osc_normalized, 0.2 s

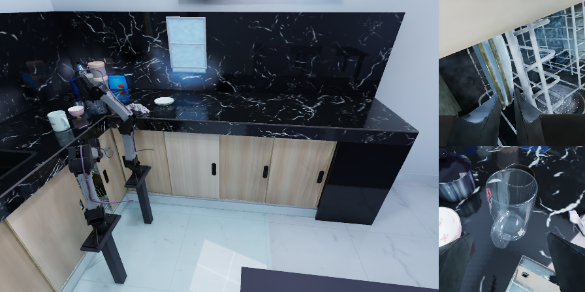R 243 -359 149, 45 -88 -16, -89 -46 1, 86. L 309 -137 -217, 77 -37 -52, -44 28 -85, 14. Camera -712 956 649, 10 -85 -52, -99 -12 0

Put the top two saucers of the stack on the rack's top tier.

[0.000, 0.000, 0.000, 0.000, 0.000, 0.000, -1.00, 0.022, -0.019, -0.021, 0.013, -0.005, -0.025, 1.00]
